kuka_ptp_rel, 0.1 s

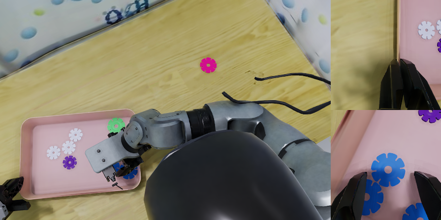R joints -68 -6 61 7 16 55 39, 204 125 21, -8 56 -82, 99 11 -2, 51. L joints 1 83 -2 11 -65 33 -36, 242 322 43, 50 -33 -80, -30 -93 19, 3. Camera 87 48 713, 25 -11 -96, -39 -92 0

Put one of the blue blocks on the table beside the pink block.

R: PTP_REL {A1 -0.01, A2 0.01, A3 -0.03, A4 -0.09, A5 -0.02, A6 0.10, A7 0.02}
R: GRIP(50.9)
L: GRIP(0.0)
